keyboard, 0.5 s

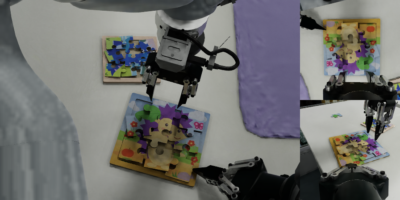R 171 838 382, -69 57 45, 55 0 84, 0. L 117 824 509, 0 100 0, -97 0 25, 47. Camera 851, 9 85 52, 99 -11 0

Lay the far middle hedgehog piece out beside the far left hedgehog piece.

L> f10 q1 x1
